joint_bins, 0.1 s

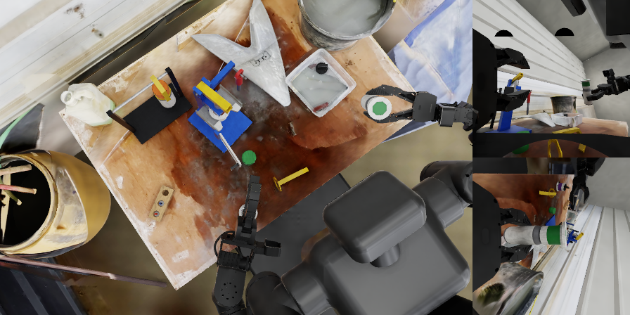R joints 79 -37 -41 -123 -22 -36 38, 248 -306 159, 66 67 -33, 75 -55 38, 50. L joints 51 26 10 -132 -81 -32 39, 247 98 193, 65 -67 36, 29 -21 -93, 62. Camera 226 175 1210, 10 -7 -99, -57 -82 0

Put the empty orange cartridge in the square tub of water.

128 128 128 128 128 128 128 17 123 116 114 131 123 133 130 149
